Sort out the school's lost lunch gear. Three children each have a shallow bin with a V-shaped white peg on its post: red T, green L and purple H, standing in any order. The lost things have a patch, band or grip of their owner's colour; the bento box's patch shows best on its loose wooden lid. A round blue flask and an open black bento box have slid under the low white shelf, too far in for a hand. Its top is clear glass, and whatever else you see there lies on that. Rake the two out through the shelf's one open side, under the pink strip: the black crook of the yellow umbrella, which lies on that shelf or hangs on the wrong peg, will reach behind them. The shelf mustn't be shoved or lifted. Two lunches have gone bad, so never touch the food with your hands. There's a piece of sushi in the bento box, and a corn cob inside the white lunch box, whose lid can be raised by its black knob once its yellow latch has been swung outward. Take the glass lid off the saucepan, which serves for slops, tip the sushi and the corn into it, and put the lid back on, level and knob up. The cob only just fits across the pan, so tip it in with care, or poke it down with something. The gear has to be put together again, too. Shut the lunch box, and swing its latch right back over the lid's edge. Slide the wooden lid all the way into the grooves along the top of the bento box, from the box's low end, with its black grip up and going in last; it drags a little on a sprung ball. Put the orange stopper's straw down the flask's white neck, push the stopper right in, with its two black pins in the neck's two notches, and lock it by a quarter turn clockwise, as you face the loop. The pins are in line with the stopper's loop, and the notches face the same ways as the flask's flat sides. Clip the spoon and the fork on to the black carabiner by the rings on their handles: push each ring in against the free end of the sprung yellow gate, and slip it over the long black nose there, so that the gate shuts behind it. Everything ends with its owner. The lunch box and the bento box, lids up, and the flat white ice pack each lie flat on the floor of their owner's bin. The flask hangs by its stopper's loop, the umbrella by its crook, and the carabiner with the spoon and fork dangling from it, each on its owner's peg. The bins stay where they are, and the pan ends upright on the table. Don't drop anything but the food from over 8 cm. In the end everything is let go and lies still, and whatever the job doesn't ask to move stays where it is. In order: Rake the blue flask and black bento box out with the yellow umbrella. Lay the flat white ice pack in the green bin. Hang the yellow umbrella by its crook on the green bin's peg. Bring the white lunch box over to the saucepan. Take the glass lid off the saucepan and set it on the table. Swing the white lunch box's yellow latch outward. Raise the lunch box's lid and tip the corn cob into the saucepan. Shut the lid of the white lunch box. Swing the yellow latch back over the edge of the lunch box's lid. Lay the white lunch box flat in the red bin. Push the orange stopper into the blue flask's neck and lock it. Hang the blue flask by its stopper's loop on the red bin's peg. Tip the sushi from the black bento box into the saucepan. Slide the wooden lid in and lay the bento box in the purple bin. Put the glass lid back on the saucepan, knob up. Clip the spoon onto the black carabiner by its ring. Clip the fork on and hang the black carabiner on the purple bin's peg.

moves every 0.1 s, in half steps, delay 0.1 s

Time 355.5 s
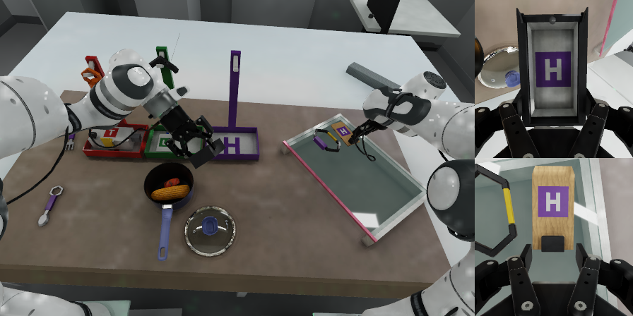C555 R633686410490597524592500540056e608580289 L486656359561567458578441519075e406573281

L520516533534544504490
R497498497 L520516535536544503490
R497498497 L521518537536544505490
R499498498 L523518536536542505490
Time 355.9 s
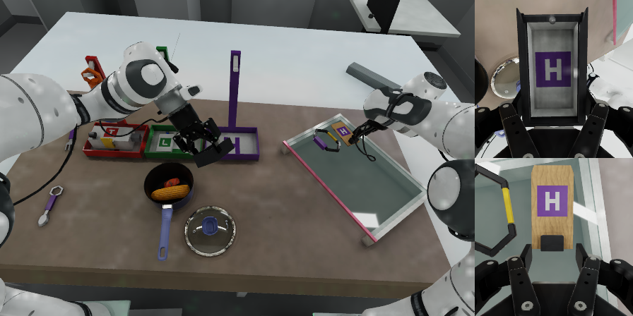C555 R633686410490597524592500539056e608580289 L489657359552574458580440492075e407574282

R499498498 L523520536536542505490
R499496498 L523520536536542505490
R499496498 L523522536538542504490
R499496498 L523524536538542502490
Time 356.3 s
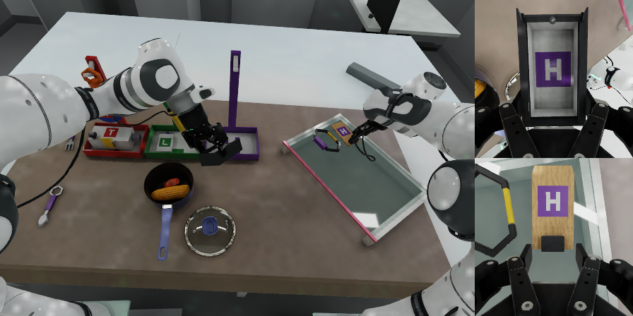C555 R633687410490597524592500539056e608580289 L493658360544582462576444466075e409574282

R499496498 L523526536538542502490
L521528537538542504490
R499496498 L521536537538542504490
L522542534536542505490
